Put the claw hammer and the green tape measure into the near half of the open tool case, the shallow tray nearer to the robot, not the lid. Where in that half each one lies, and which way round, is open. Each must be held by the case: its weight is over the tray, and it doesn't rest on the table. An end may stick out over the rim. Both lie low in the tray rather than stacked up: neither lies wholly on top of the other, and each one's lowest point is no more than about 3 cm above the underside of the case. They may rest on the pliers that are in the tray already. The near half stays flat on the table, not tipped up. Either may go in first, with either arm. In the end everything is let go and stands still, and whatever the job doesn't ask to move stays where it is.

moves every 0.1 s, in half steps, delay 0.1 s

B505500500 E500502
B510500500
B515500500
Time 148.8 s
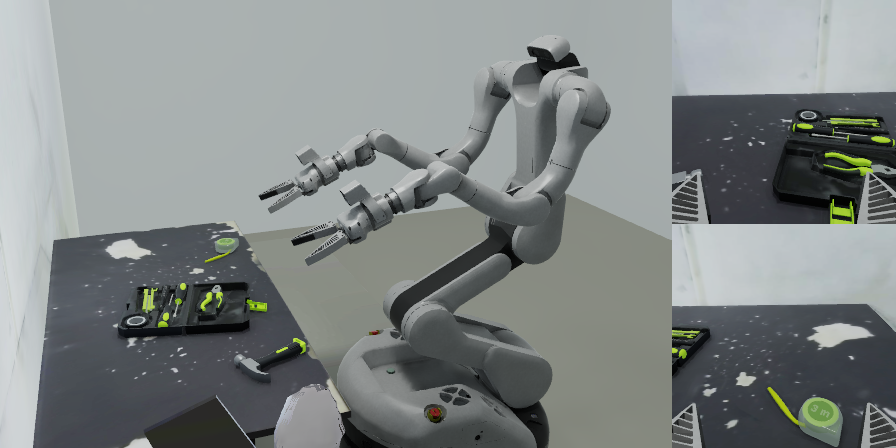C520 R444671759413543474472502596119e598651794 L476664648412539473470499596119e630649683 E500533

B519500500
B521500500
B522500500
B522500500
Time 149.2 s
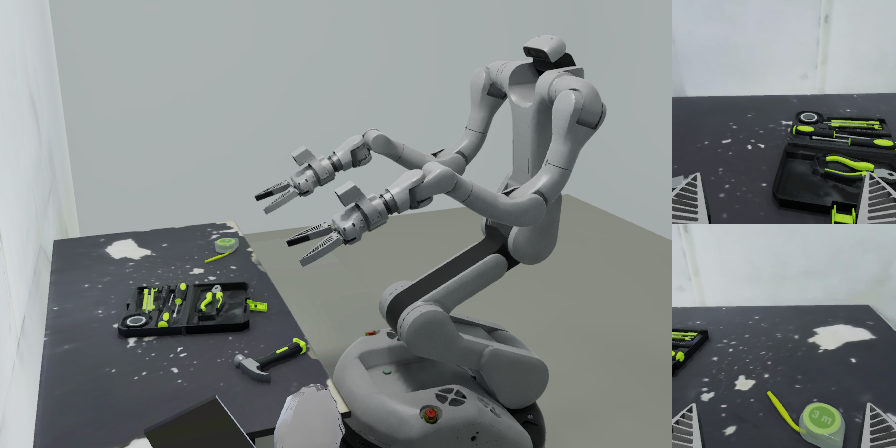C520 R441671758413543474472502596119e595651793 L473665647412540473470499596119e627649682 E500533

B522500500
B522500500
B522500500
B522500500
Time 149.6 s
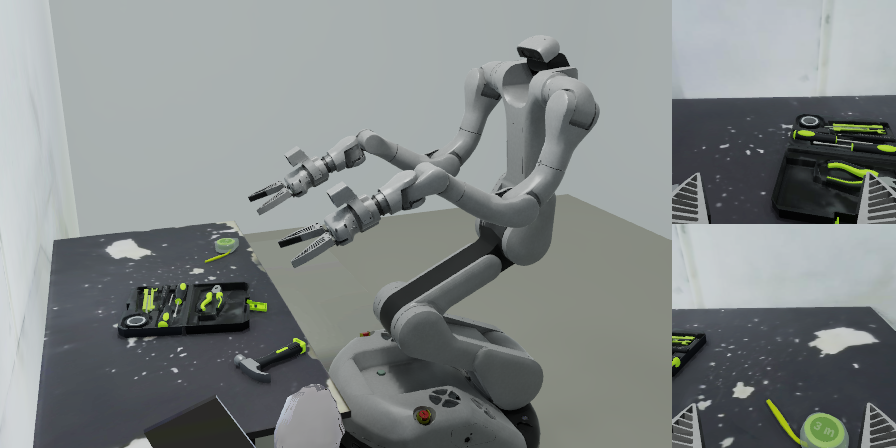C520 R436671756413543474472502596119e590651792 L468665645412540473470499596119e622649681 E500533

B522500500
B522500500
B522500500
B522500500
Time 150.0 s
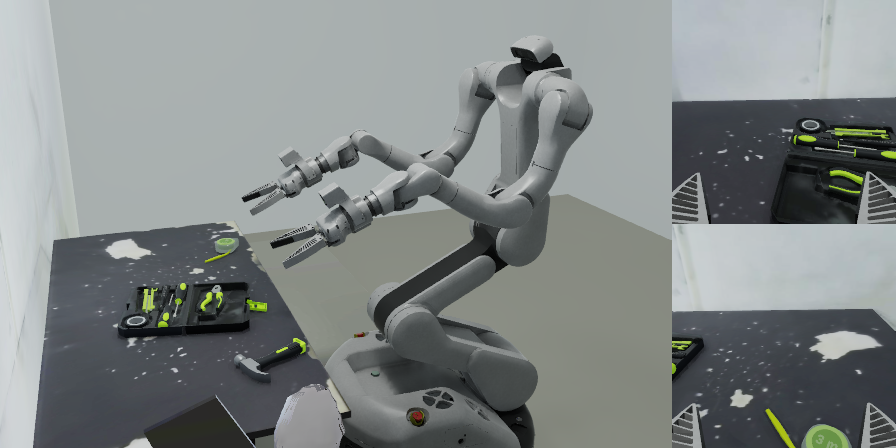C520 R431671755413543474472502596119e585651790 L463665643412540473470499596119e617649679 E500533

B522500500
B522500500
B522500500
B522500500
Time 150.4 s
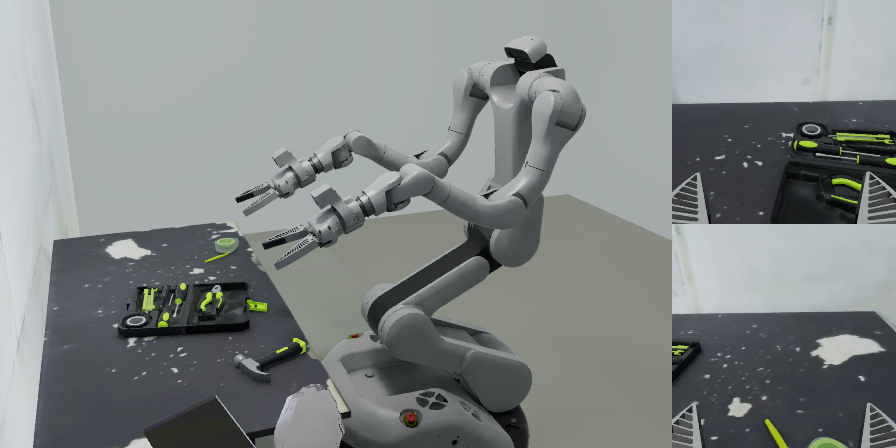C520 R426671753413543474472502596119e580651789 L458665642412540473470499596119e612649678 E500533

B522500500
B522500500
B522500500
B522500500
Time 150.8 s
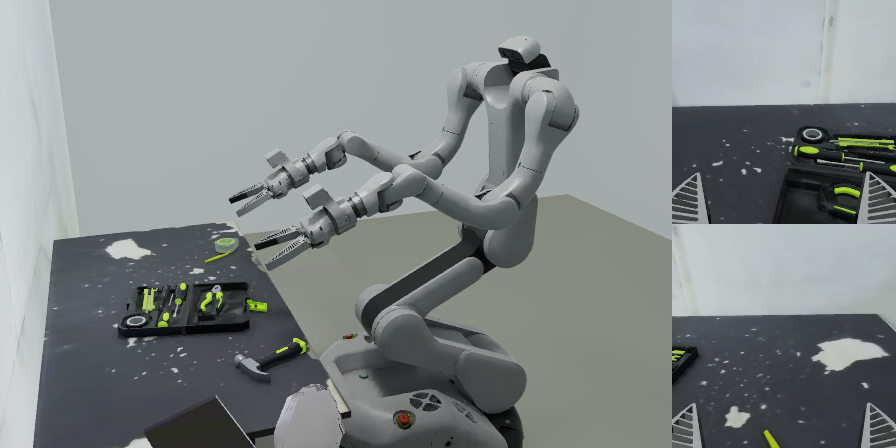C520 R421671752413543474472502596119e575651787 L453665640412540473470499596119e608649676 E500533

B522500500
B522500500
B522500500
B522500500
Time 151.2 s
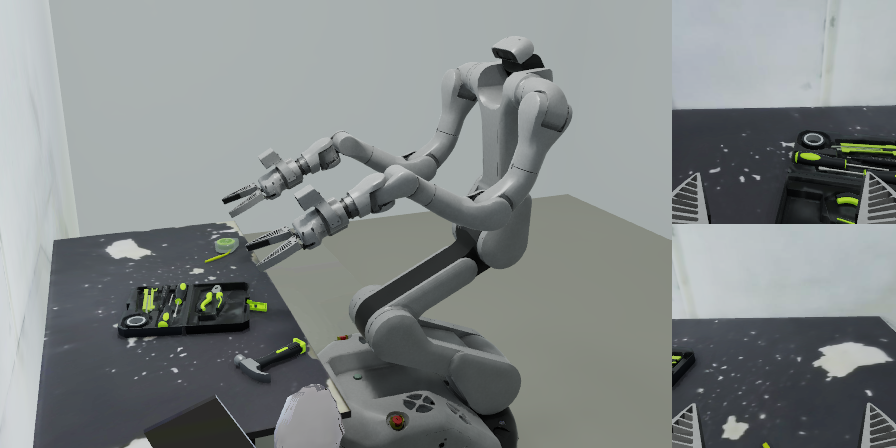C520 R416671750413543474472502596119e570651786 L448665639412540473470499596119e603649675 E500533

B522500500
B522500500
B522500500
B522500500
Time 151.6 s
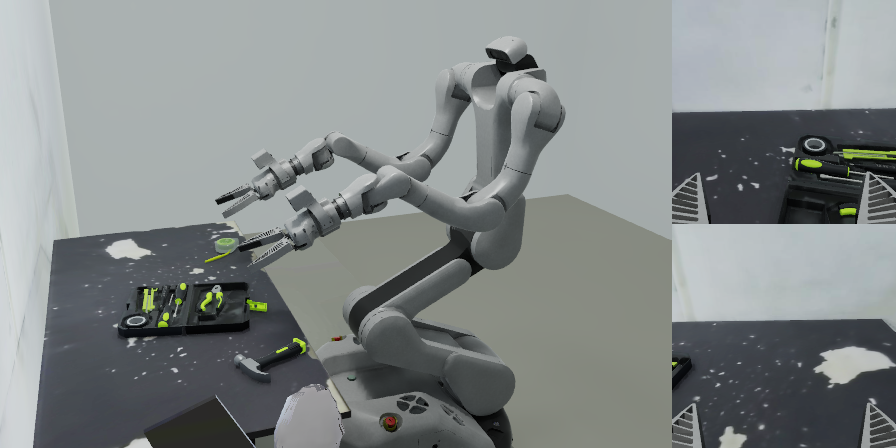C520 R411671748413543474472502596119e566651784 L444665637412540473470499596119e598649673 E500533

B522500500
B522500500
B522500500
B522500500
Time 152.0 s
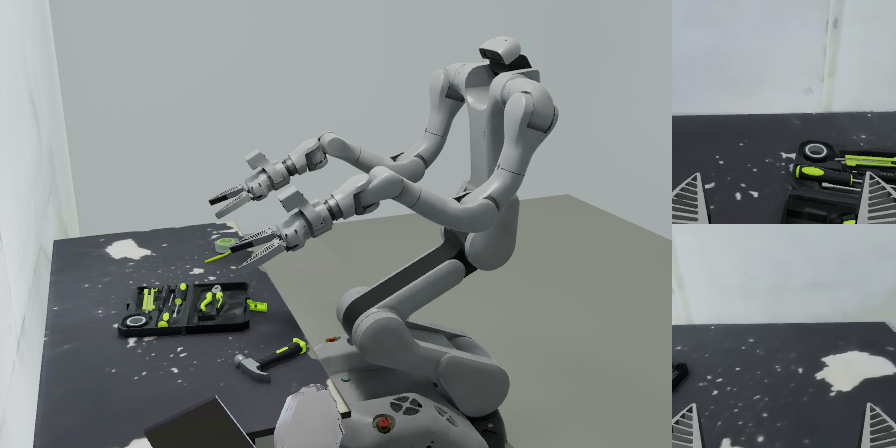C520 R406671747413543474472502596119e561651783 L439665636412540473470499596119e593649672 E500533

B523500500
B518500500
B513500500
B508500500
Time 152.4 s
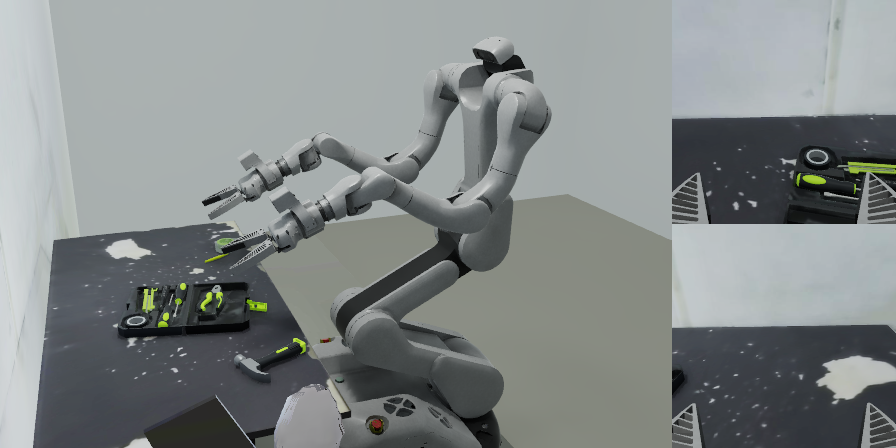C520 R402671746413543474472502596119e556651781 L434665634412540473470499596119e588649670 E500533

hold
hold
hold
hold
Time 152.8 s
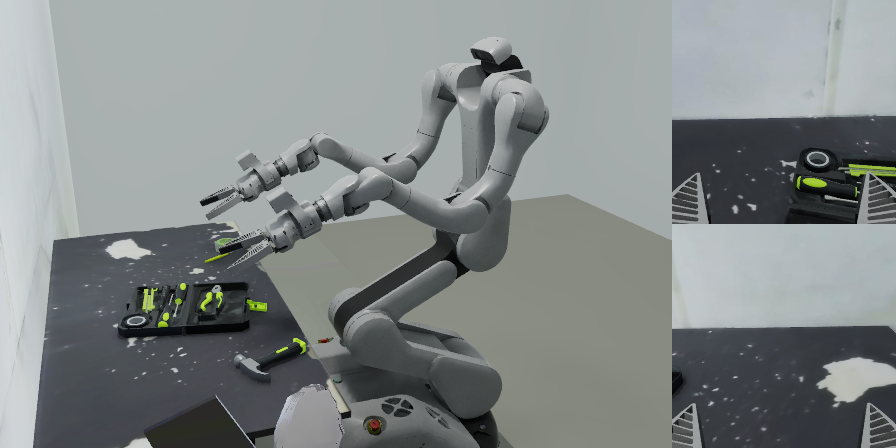C520 R401671745413543474472502596119e555651782 L433665634412540473470499596119e587649670 E500533

hold
R508508509501496498500 L512510489501496498500
R516516517503492497500 L524520476501494496500
R526530531504488493500 L539536464504490493489
R532542537505486491500 L545546455505486491489
R528538538504488493500 L541542463505488491495
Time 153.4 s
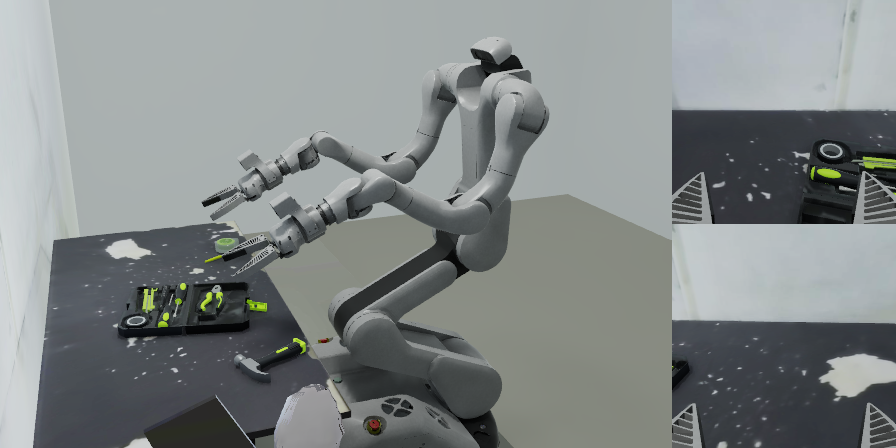C520 R403673748416545469466501594119e555652787 L437668629415542469466499594110e589650670 E500533

R529540536504486493495 L540544464505488491493
R530540537505484491495 L547546458505488491493
R527536536505488491500 L543542463505490491495
R529536536505488491500 L543542463503488490492
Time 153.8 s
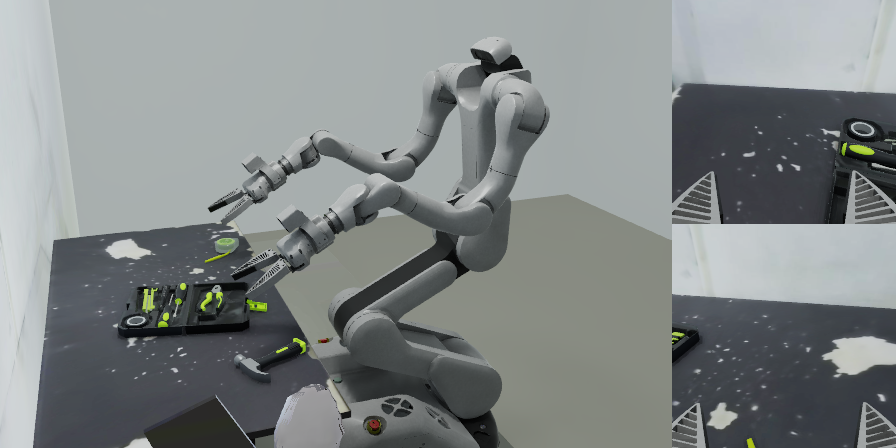C520 R408679754422549462457500590113e555653798 L445676621420548464458498591099e591651671 E500533

R533540535505486491500 L544544459503486490492
R528538538506488494500 L540542464505488491500
R527536536504486493495 L543546463505490491492
R529538536504484493495 L547548458505488491492
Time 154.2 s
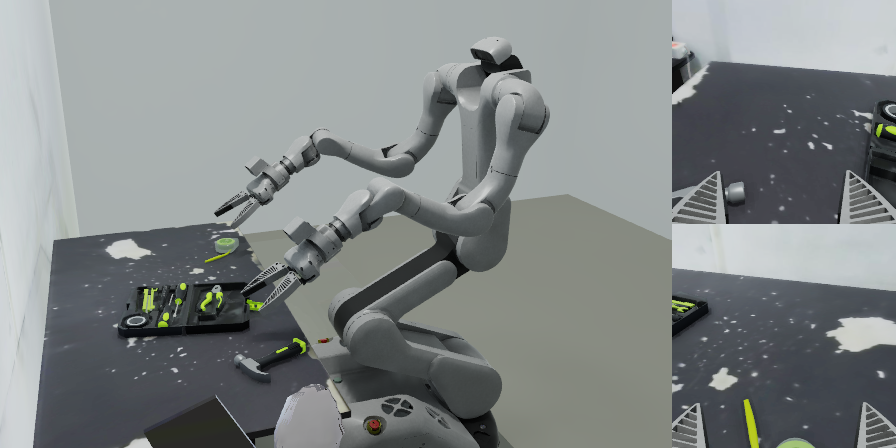C520 R413686760428554456448500586112e555653807 L452683613425552459451498587089e592652672 E500533

R526534537504488493500 L543546463505488491500
R524532531504490495500 L537540470505490491493
R521528526504490495500 L534536473504492493493
R520524523504490495500 L529528475502492494500
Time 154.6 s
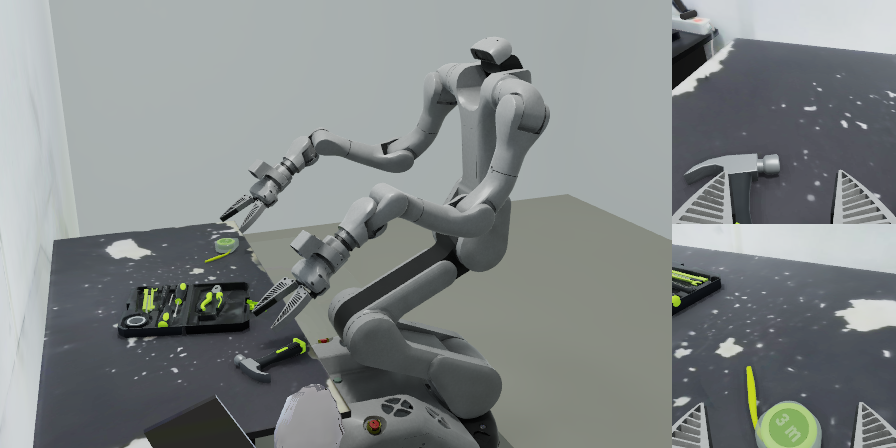C520 R418691766434558452441500581108e555652815 L459690606431557456445498583077e593653672 E500533

R517518520503492497500 L525524481502494494500
R514516515501494496500 L522522484502494494500
R512514510 L519518487501496496500
R510512509501498498500 L514514490501496496500
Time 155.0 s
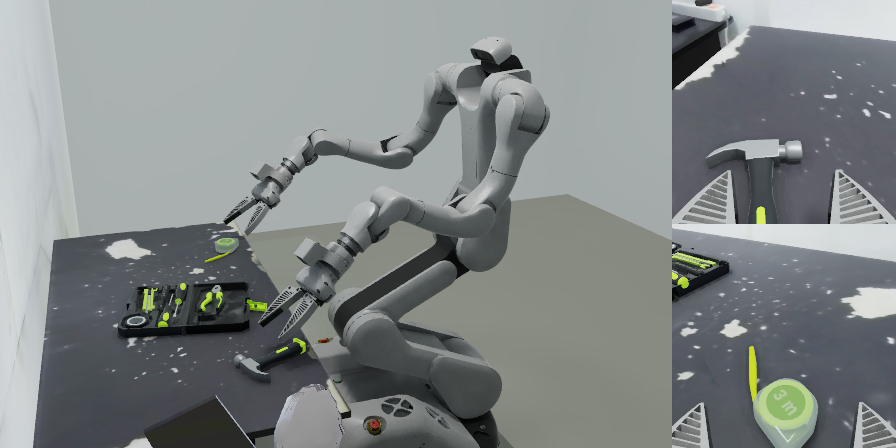C520 R420694769438560450437500578108e555651819 L463694602434560454441499581075e593653672 E500533

R510510507501496498500 L513512492
R510510507 L513512492
R508510507501498498500 L514512490501496498500
R510510507501496496500 L514514490
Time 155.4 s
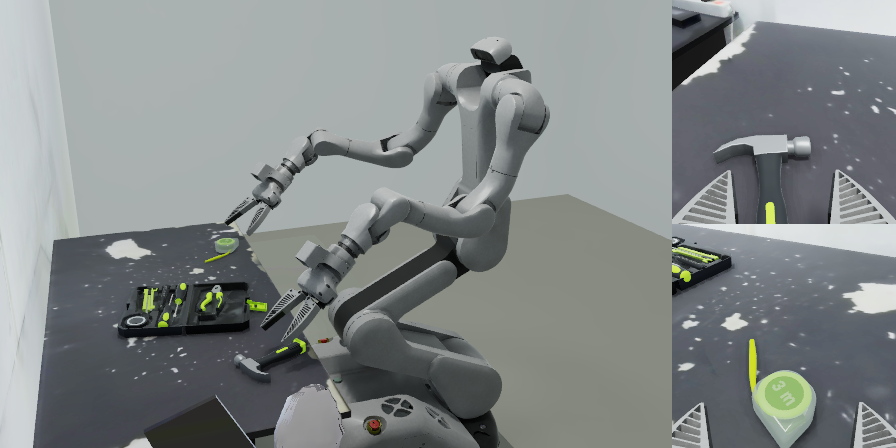C520 R421696770439561449436500577108e555650821 L465695600436560453440499580075e594653672 E500533

R508510507 L511512493501498498500
R506504502 L508508494
R503500497 L508506496
R504500495 L505504497
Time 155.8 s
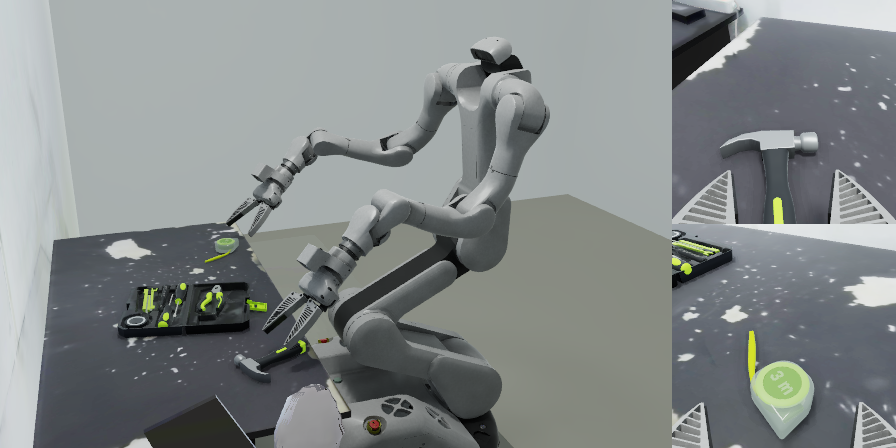C520 R422697772441562449435500576108e555650822 L466697599437561452439499579075e594653672 E500533

R503502497 L505504497
R503502497 L505504497
L504504499
L504504499
L504504499
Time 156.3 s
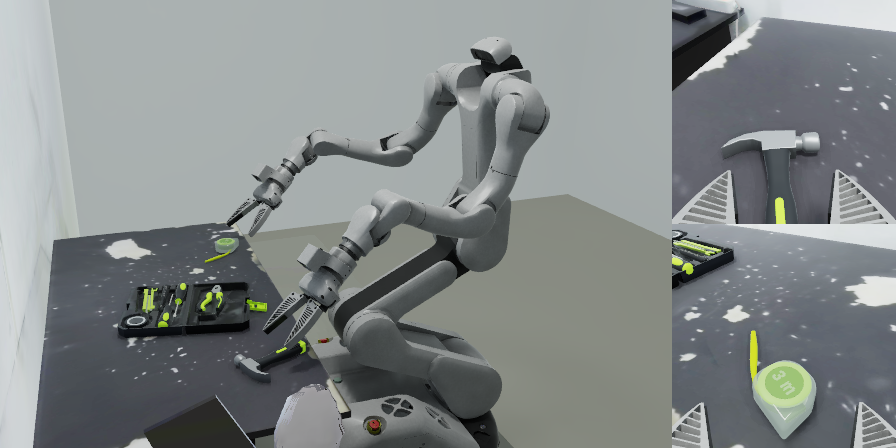C520 R422697771441562448435501576108e555650822 L466697599437561452439499579075e594653672 E500533

hold
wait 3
R492514491500504500492 L496514492500496500492
R484528484500506500492 L490530486500492500492
R470538476500506500495 L473536479500492500494
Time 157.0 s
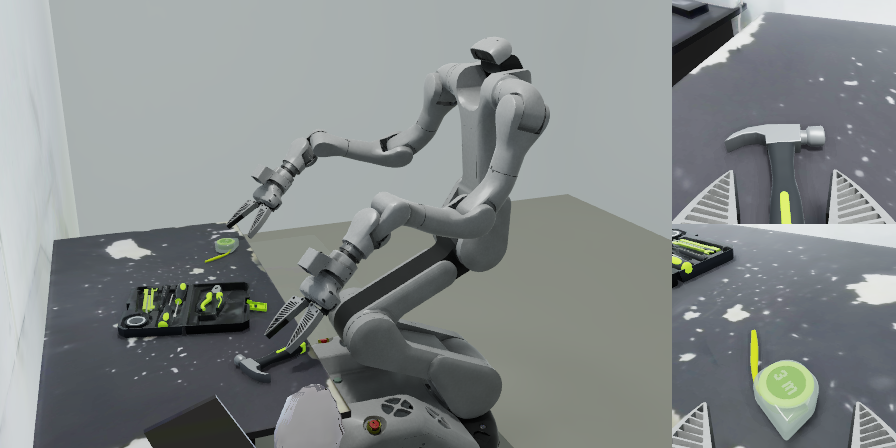C520 R422699770441562449435501576102e555650820 L466700598438562451438499578069e593653672 E500533

R458540472 L460534473
R463528476 L466520475
R473514487 L475506480
R484504497501502503460 L485498489499500502460
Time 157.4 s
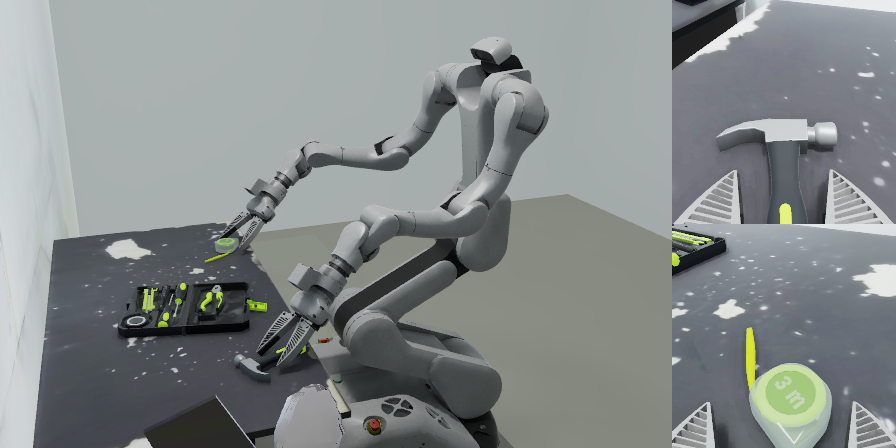C520 R416706765440562449437502577100e551650814 L462707594440562450436500577066e589650670 E500533

R491500501501502503460 L491492495499500502460
R496500505502502501460 L494492498499500502460
R498500506502500501460 L496492499499500502469
R498500506502500501460 L496492499499500502469
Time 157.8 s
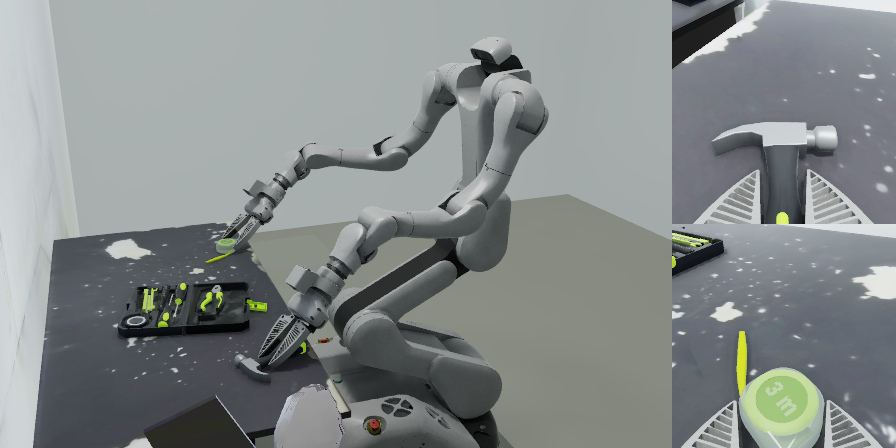C520 R415707764439562450437501578062e551650813 L460708593440562450436500577032e588649669 E500533

R496500505502500501460 L496492499499500502469
R497482501 L496478499
R501464496 L496464501
R505442476500496500490 L490446512500506500490
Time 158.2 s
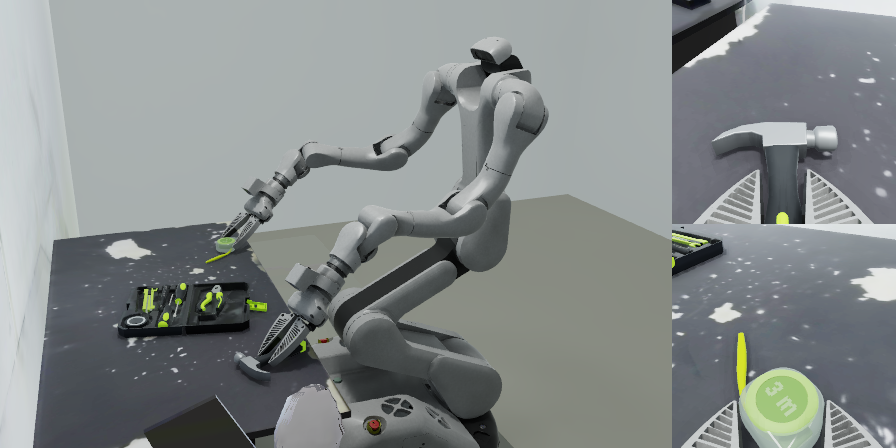C520 R415705764439562450437501578062e550650813 L460706593440562450436499577032e588649669 E500533

R509430459498492499490 L483430522500512500490
R510442440498490499490 L473438533499516502490
R513460433500492500490 L469454540499516502490
R513472437500492500490 L470470543502516501490
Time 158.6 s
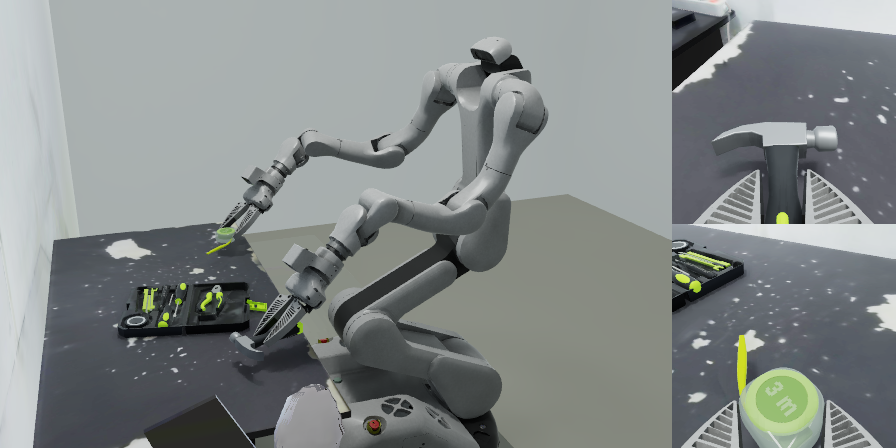C520 R417694756442562447433500574062e547648813 L457695598436562455442500581032e587648667 E500533

R511472438497492501490 L470468543501516503490
R510472440498494499490 L470468543499516502490
R510474442500494500490 L472472542500516500490
R504482468 L482480524500510500490
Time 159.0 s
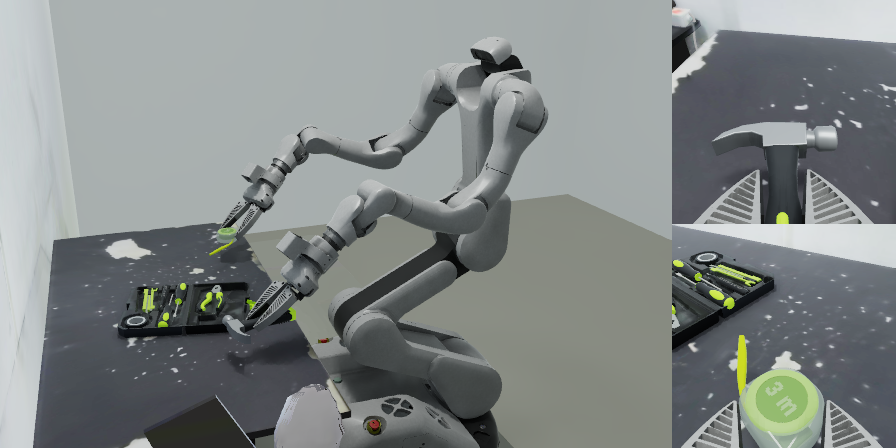C520 R419689743445562444429501571062e545648809 L452690606431562462451499587032e586647665 E500533

R501486475500496500490 L484480518499508502490
R504488474 L485482522499508502490
R505486472500496500490 L484484524500508500490
R505488476 L485486521500506500490
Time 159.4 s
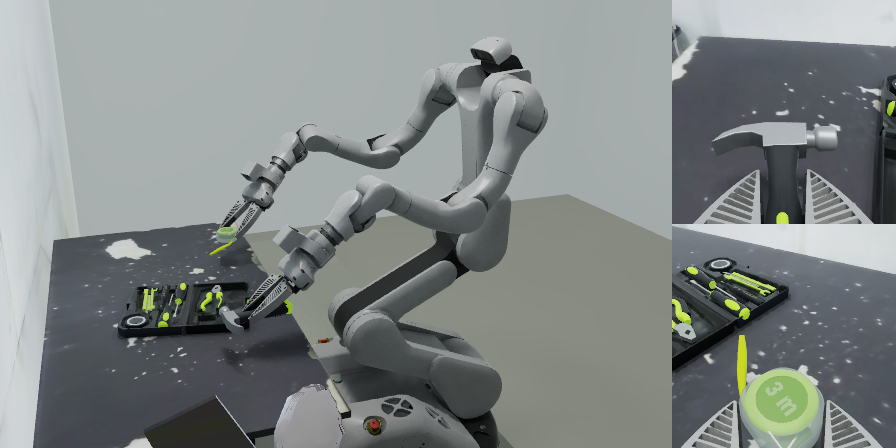C520 R420687737447562442427501569062e544647807 L449688610429562466456499590032e585646663 E500533

R503490482 L486486517
R502494486 L491490516500506500490
R502494488500498500490 L491490516
R502494488 L492490512
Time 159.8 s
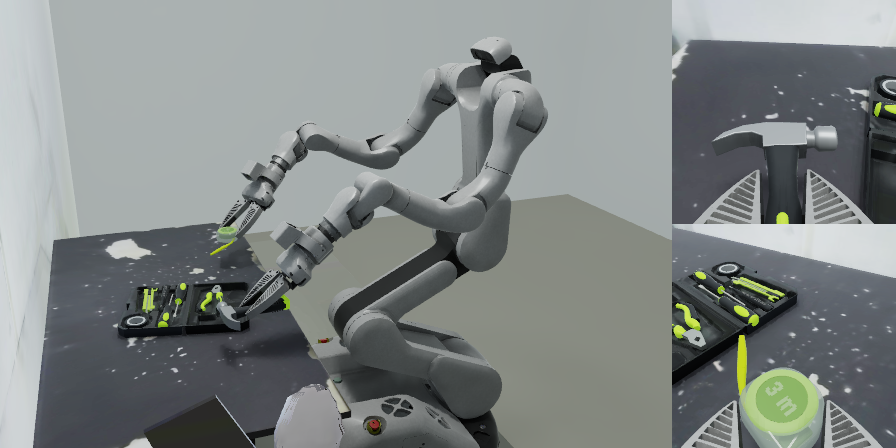C520 R421685733447562442426501568062e543647805 L448686612428562468459500591032e584645663 E500533

R502494488 L490490513501504503490
R503496490 L490490513
R502498494 L493492510
L494492506
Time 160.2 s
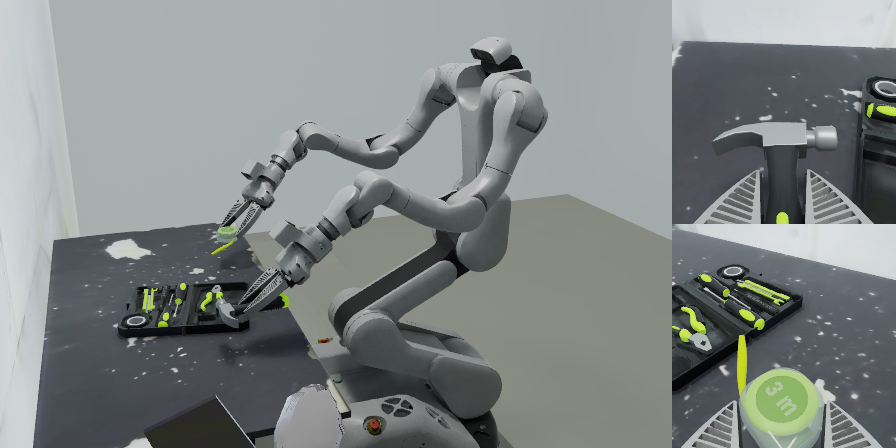C520 R421684731448562441426501567062e542647805 L447685614428562469460499592032e584645662 E500533

L496494507
L496494507
L496496507
L496498507
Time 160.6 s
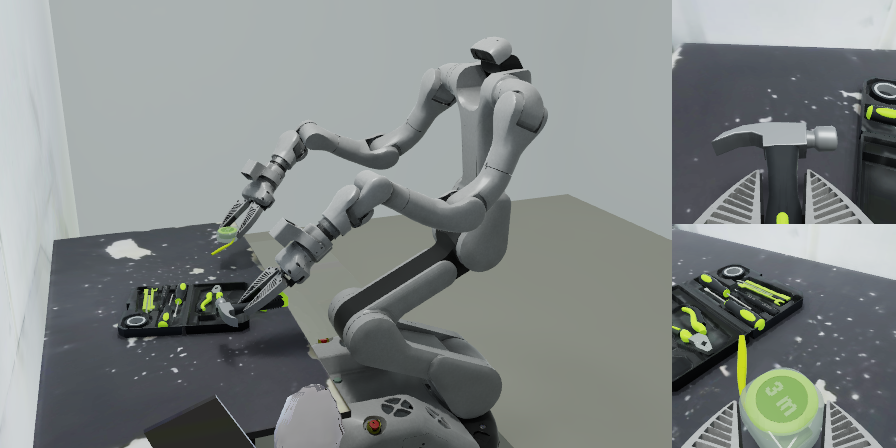C520 R421684731448562441426501567062e542647804 L447685614428562469460499592032e584645662 E500533

L496498505
L497498503
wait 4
R504500480500496500490 L491502516500506500490
R509502459500494500490 L482504530500508500490
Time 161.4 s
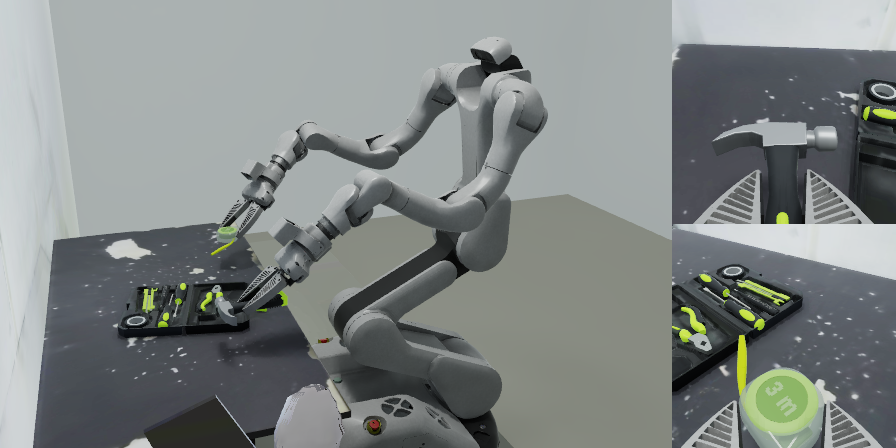C520 R422684730448562441426501567062e542646804 L446685615427562470461499592032e584645662 E500533

R511500438500492500490 L475504538498510499490
R510498428499492502490 L471504545498512499490
R510496428497492501490 L471504545500512500490
R512498428497492501490 L472504542500512500490
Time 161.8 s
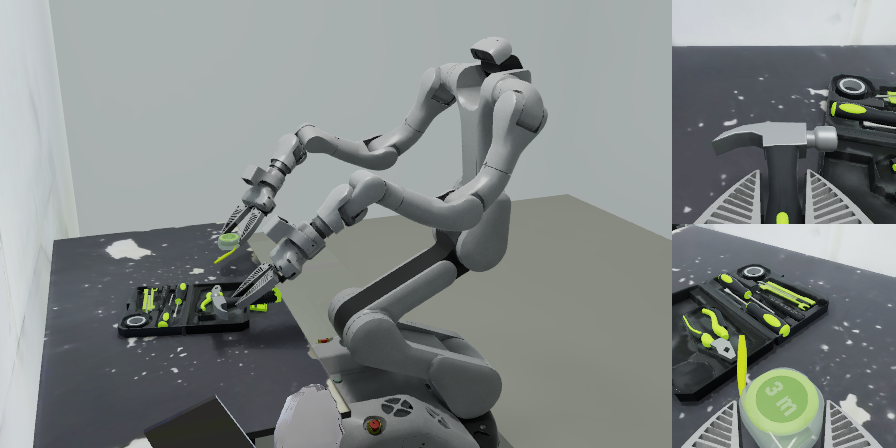C520 R424686718451562439422501563062e541646799 L441686625425562476469499595032e582644662 E500533

R510498428499492502490 L471506545500512500490
R510498428499492502490 L472506544499512502490
R510496428497492501490 L470504543499512502490
R511498426498490499490 L469504547500512500490
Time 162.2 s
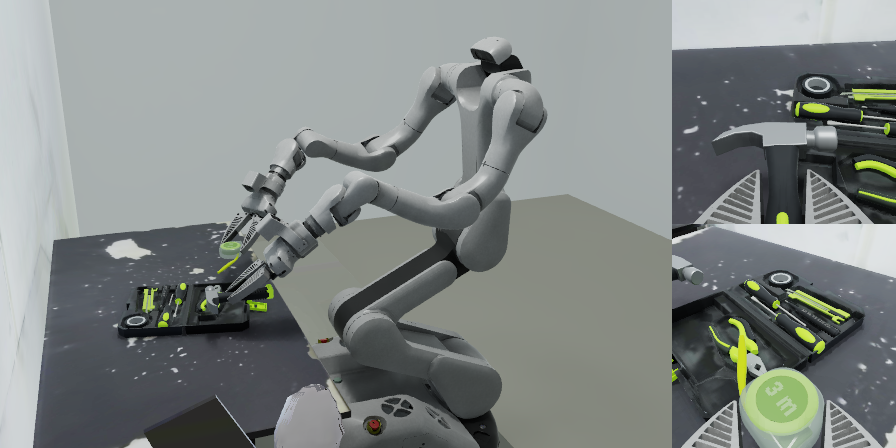C520 R427686704454562436419501559062e540644792 L435687635423562483477499597032e580642662 E500533

R512498428498492499490 L470504543500510500490
R510496428497492501490 L472506544499510502490
R513498424499492502490 L470510549499512502490
R512498426499492502490 L471510547500512500490
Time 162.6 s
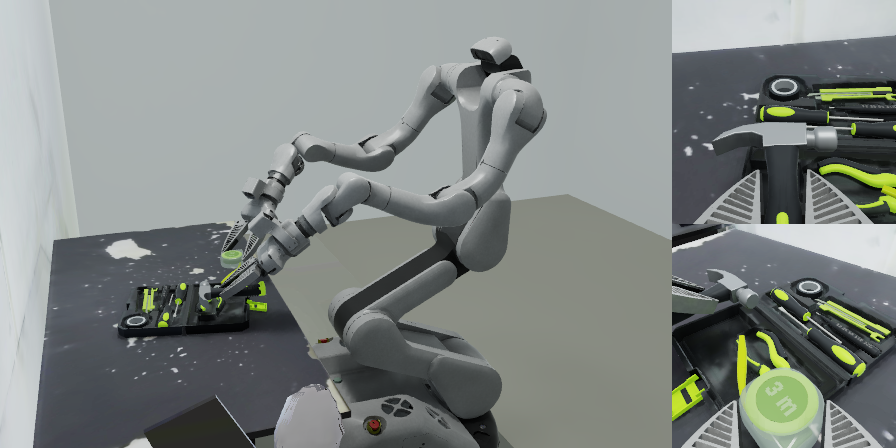C520 R430688690458562434416501554062e538642785 L429689644422562489485499599032e577640662 E500533

R511514432497492501490 L480524529500508500490
R508534440497492501490 L487538515
R505530458 L496536507
R502534480 L501528504
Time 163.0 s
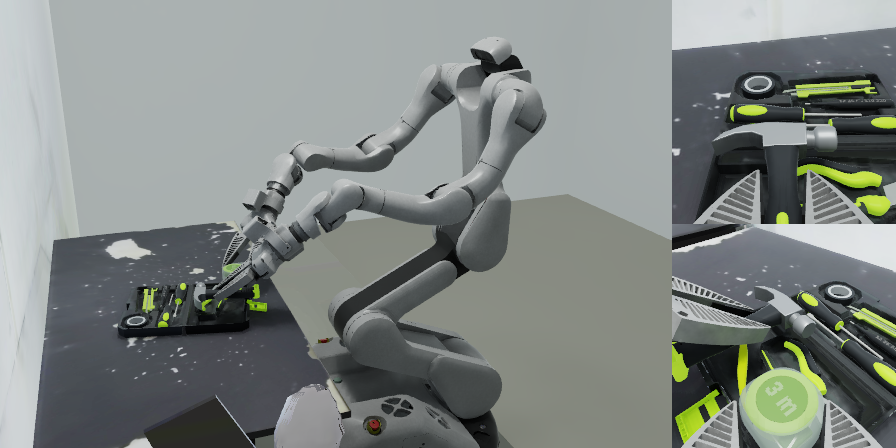C520 R432692678462562431413501550062e537639779 L426694650421561493490499600032e575639663 E500533

R500546494 L501524498
R500546500 L503524497
R504536499 L503520497
R503516499500500500519 L503512497500500500517
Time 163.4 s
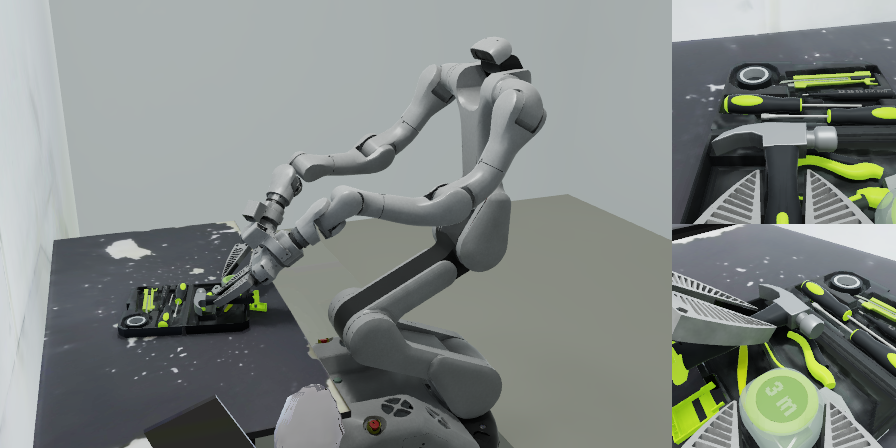C520 R432699677461561431413501549062e538639776 L425698650421561493490499600032e575639663 E500533

R503508499500500500519 L503508497500500500517
R503504499500500500518 L503504497500500500516
R502504501500500500505 L506508495
R502504501 L506508495
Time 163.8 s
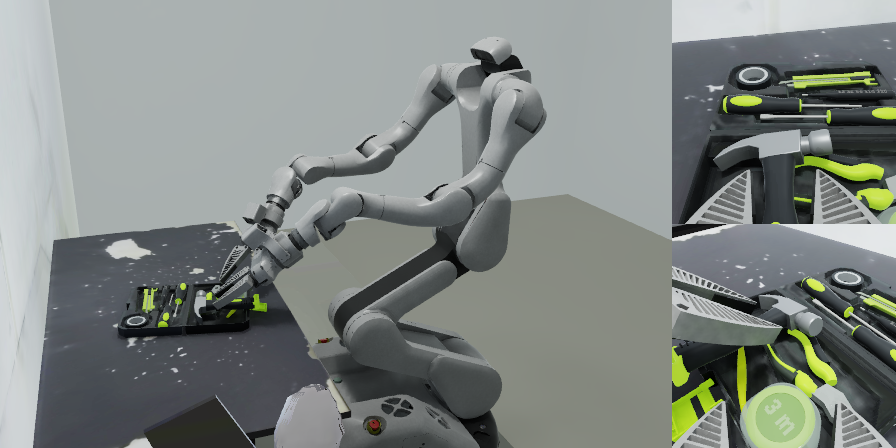C520 R432700676461561431413501549079e538639776 L425698651421561493491498600046e575639664 E500533

R502504501 L506508495
R502504501 L505506497
R503490503 L507494498
R505478506 L509480499
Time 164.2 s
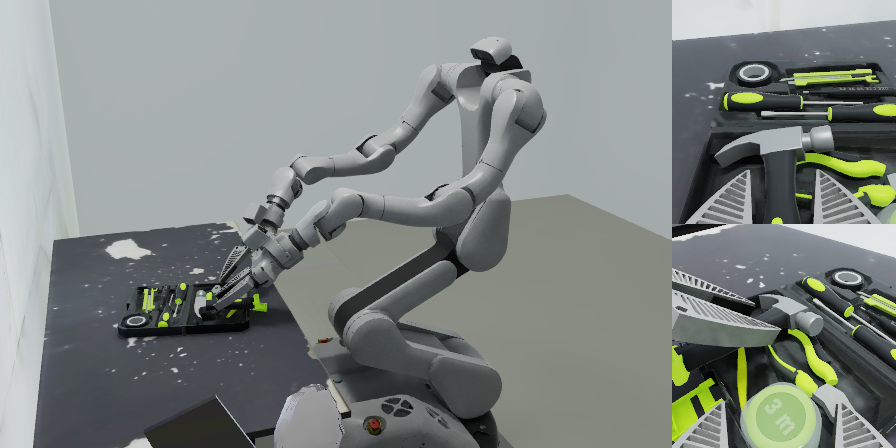C520 R432700676461561431413500549079e538639776 L425699650421561493490499600046e575639663 E500533

R507460513 L511460499
R509450518 L515448500
R511444533 L526444496
R513446546 L537444490
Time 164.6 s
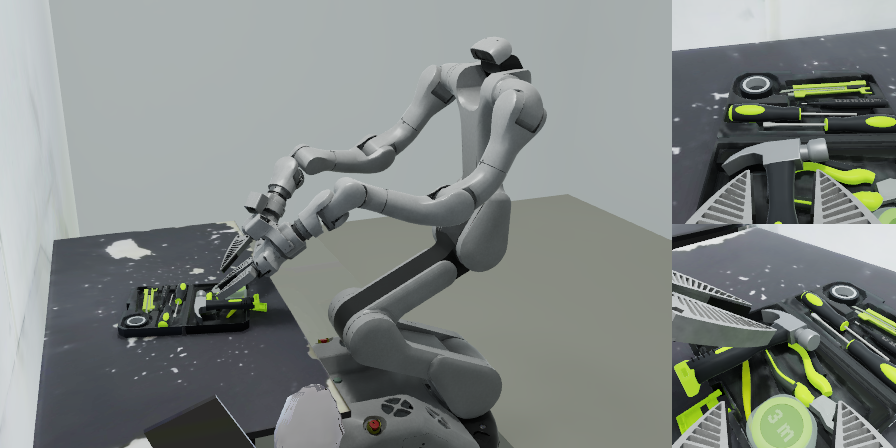C520 R433692678461561431413500549079e538640780 L428691650421561493491499600046e577640663 E500533

R515448559 L549446484
R520450565 L557444480
R520450569 L562446477
R520452569 L562446477
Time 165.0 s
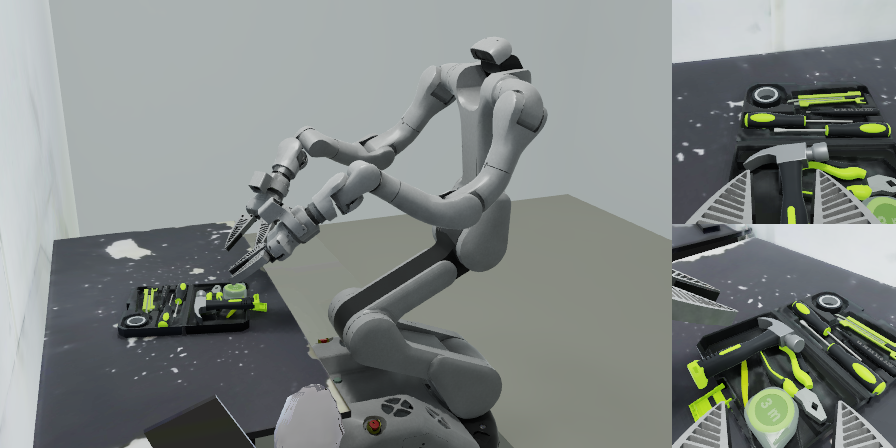C520 R435680689461561431413500549079e538643788 L437679648421561494491498600046e581642660 E500533

R514472542 L538470487
R508494515 L514490494
R506502500 L504502501
R506500500
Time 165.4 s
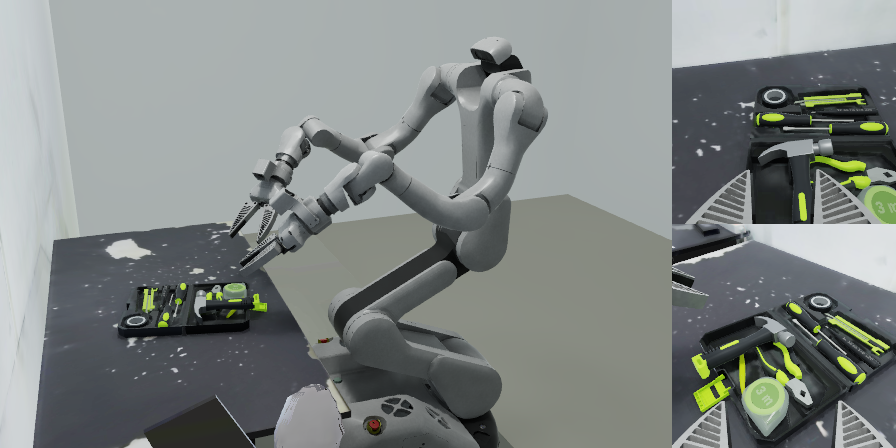C520 R437675697460561432413499550079e538643793 L443674645421561493490499600046e585643658 E500533

R506500500
R506500500
hold
hold
hold
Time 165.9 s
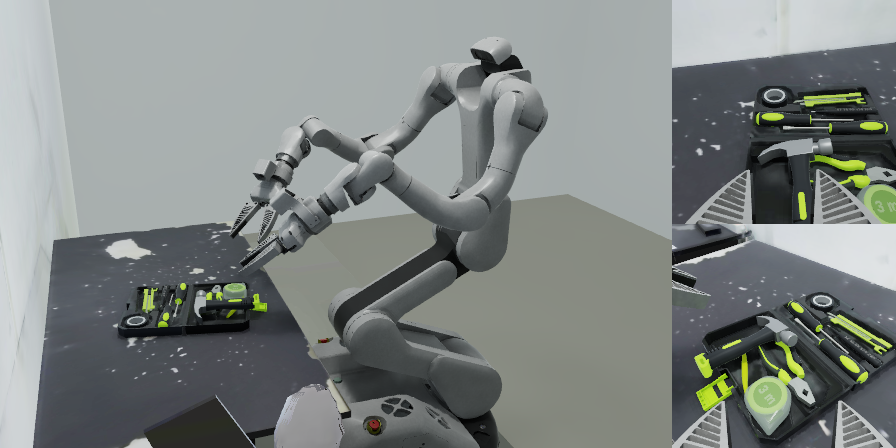C520 R437675696461561431413500549079e538643793 L443674645421561493490499600046e585643658 E500533

hold
hold
hold
hold
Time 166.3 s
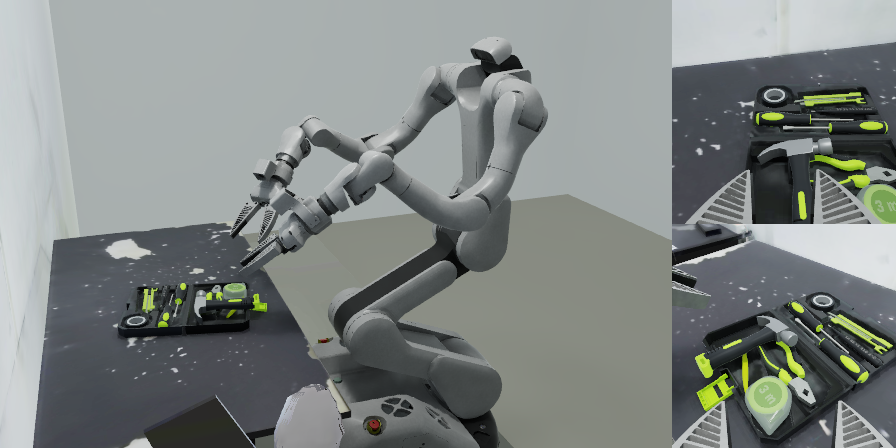C520 R438675696461561431413500549079e538643793 L443674645421561493490499600046e585643658 E500533

hold
hold
hold
hold
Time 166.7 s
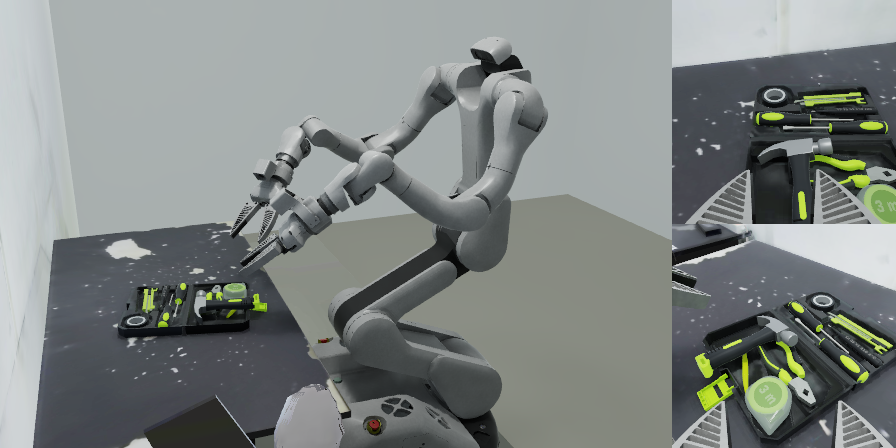C520 R438675696461561431413500549079e538643793 L443674645421561493490499600046e585643658 E500533

hold
hold
hold
hold
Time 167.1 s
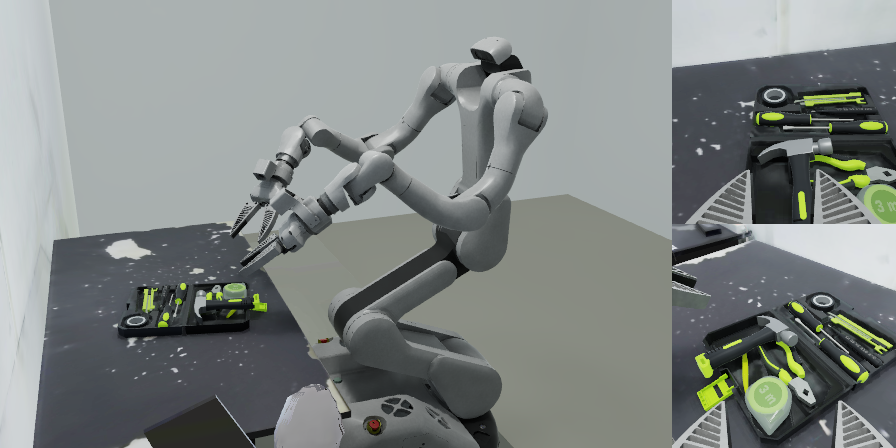C520 R438675696461561431413500549079e538643793 L443674645421561493490499600046e585643658 E500533

done
